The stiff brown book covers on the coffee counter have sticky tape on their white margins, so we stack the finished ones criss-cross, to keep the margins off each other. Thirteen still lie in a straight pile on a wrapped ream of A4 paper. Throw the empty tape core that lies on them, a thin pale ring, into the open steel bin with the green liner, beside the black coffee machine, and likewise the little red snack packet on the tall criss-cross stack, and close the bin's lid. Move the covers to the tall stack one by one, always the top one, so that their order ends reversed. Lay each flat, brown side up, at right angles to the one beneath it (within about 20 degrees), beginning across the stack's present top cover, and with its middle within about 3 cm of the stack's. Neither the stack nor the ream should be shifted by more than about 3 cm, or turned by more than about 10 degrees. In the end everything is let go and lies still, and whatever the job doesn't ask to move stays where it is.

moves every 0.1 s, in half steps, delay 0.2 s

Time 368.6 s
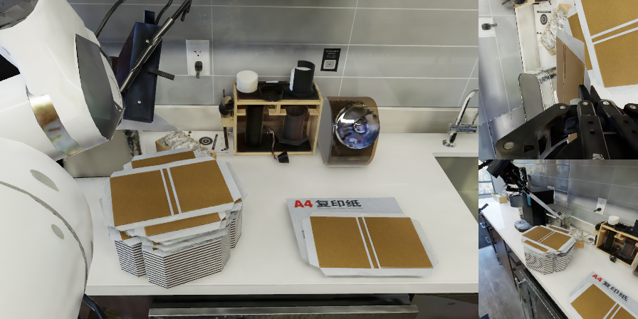C538 R452597407503574567496568426004e470556247

R620498548502442499497
R587520537502454499497
R553542523500466500497
R522560489499480498497e533524499
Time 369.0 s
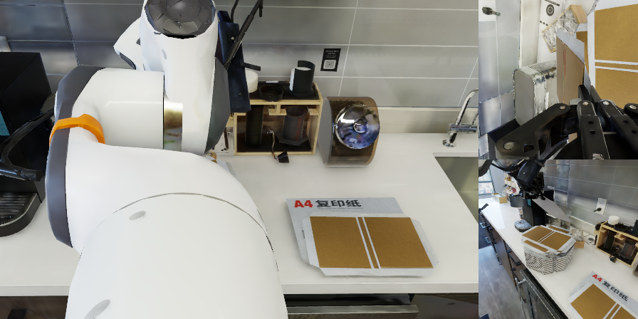C538 R474600413484573567516568429004e486562252

R507570461499488498497e514524470
R504578439499492498497
R508586426
R511596423
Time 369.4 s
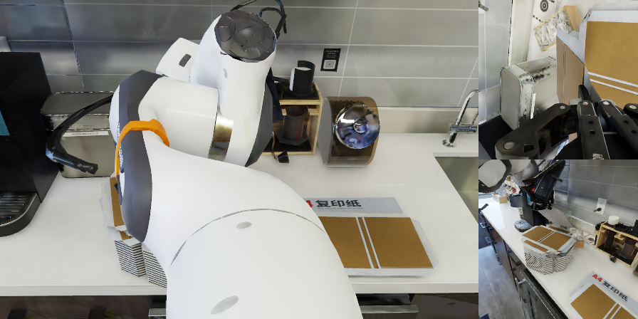C538 R481609414478574563523567430004e493566254

R512608420
R509624423
R505630428
R500626438496496495494
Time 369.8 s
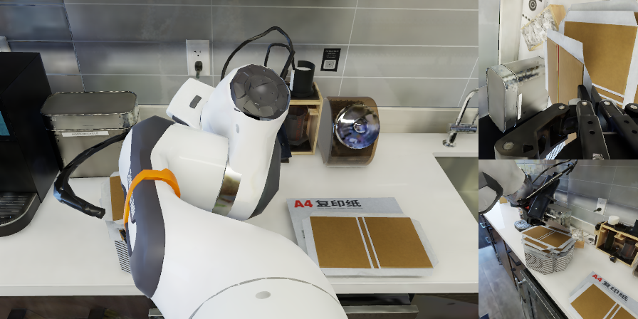C538 R484621406476572565523569432006e493569246

R498622444496496495493
R494610455496496495492
R492600462493496495491
R490584469493496495490
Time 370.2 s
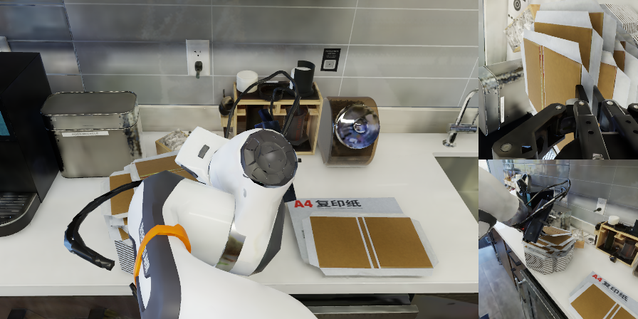C538 R486636399476571566522571433010e494573242

R491574474492498494490
R491568476491498492489
R492566478491498492490
R493556482491496492490e497488513
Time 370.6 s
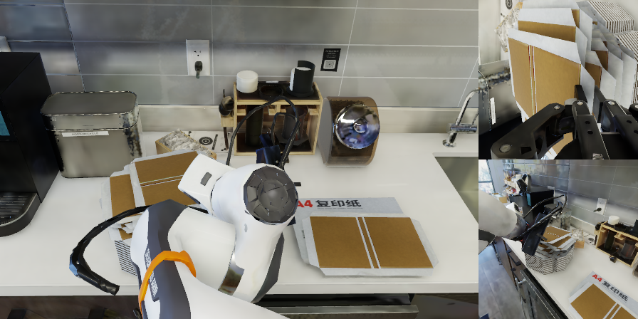C538 R487644397475570567522572434012e495574241

R494546484491496492490
R493536485491496495490
R491530486491498495490
R493528488491498495490
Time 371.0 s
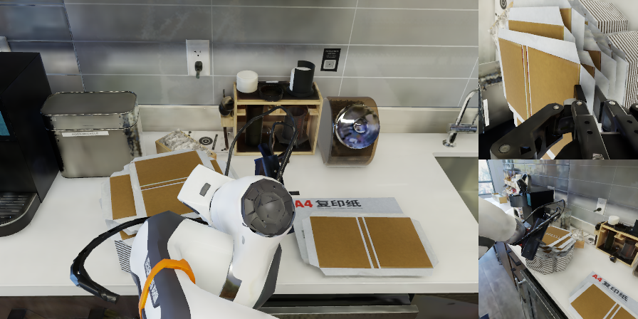C538 R487648396476570567522571434013e495574242

R493528488491498495490
R493526488491498495490
R494520489492498496490
R494512492495498497490
